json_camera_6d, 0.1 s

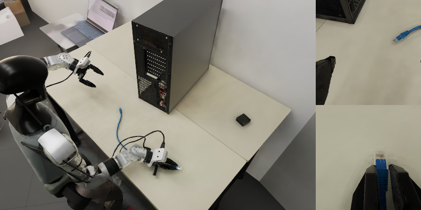R 67 248 959, 92 37 15, -25 82 -51, 11. L -286 -120 1129, 84 49 24, -30 78 -54, 75. Camera 905, 0 -66 -75
{"right": {"position": [0.067, 0.248, 0.959], "rotation": [0.318, -0.433, -0.844, -0.247, 0.821, -0.514], "gripper": 0.011}, "left": {"position": [-0.286, -0.120, 1.129], "rotation": [0.457, -0.384, -0.802, -0.297, 0.785, -0.544], "gripper": 0.075}}

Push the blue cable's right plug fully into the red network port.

{"right": {"position": [0.063, 0.225, 0.953], "rotation": [0.280, -0.548, -0.788, -0.189, 0.774, -0.605], "gripper": 0.000}, "left": {"position": [-0.286, -0.120, 1.129], "rotation": [0.458, -0.384, -0.802, -0.298, 0.783, -0.546], "gripper": 0.076}}
